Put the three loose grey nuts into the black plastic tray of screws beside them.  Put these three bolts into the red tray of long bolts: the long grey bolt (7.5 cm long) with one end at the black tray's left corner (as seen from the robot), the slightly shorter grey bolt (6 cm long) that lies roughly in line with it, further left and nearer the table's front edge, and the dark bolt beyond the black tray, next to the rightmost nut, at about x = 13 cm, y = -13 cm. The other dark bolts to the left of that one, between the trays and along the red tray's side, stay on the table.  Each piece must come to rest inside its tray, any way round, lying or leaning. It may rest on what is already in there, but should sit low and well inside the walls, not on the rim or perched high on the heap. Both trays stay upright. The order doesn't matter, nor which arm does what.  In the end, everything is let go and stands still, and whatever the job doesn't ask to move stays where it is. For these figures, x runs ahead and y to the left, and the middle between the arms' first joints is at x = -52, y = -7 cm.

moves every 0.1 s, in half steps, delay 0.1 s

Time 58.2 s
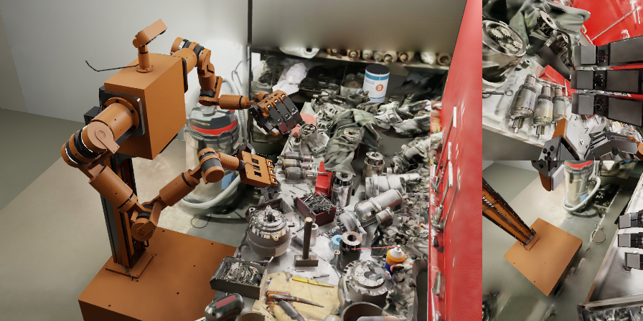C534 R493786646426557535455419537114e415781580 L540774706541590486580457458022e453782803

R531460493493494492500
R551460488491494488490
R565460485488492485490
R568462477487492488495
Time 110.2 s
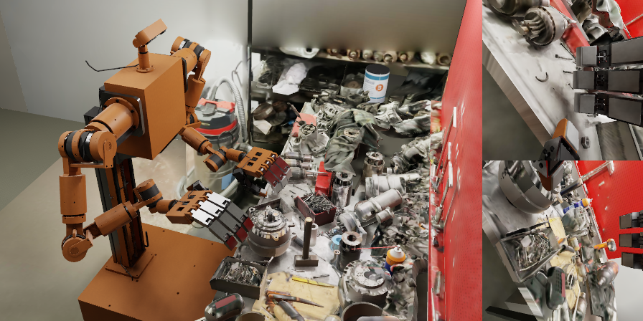C534 R487764548560580504498496600114e358787551 L527811649536593505593464498026e420785747

L496488501
L500474500
L491486499501508502500
L485500499501516504500e539524560
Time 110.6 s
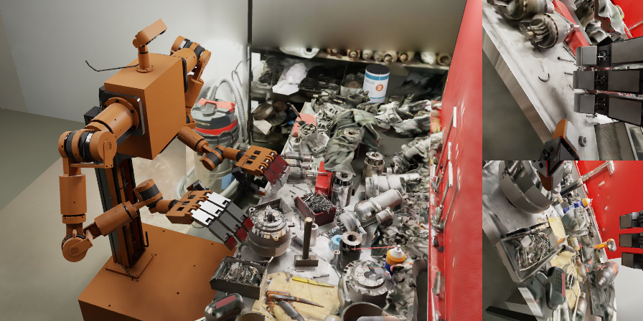C534 R487764548560580504498496600114e358787551 L525808649534594506594466500026e417784747

L480510499502522506513e555528576
L477514500501526508513
L487516500501516504500
L499524503502506499500
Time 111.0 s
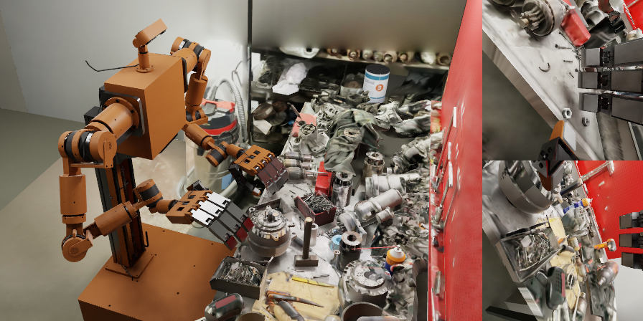C534 R487764548560580504498496600114e358787551 L521811649530595501594471485039e426789759

L498514501
hold
hold
hold
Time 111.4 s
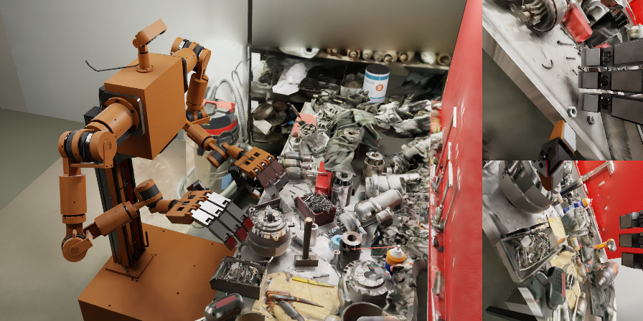C534 R487764548560580504498496600114e358787551 L520813649530595501594471483039e428789761

L503502503
L505504507
L501502504
L500502500
L500504500500500500492
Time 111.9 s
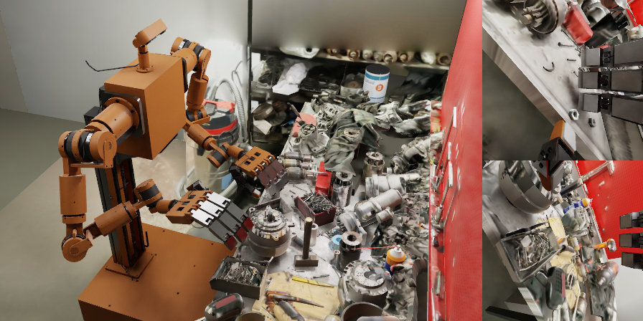C534 R487764548560580504498496600114e358787551 L521813650530595501594470483039e428789761

L500504500500500500492
L500504500500500500496e490498491
L498504501500500500495e490498489
L498502501500500500496
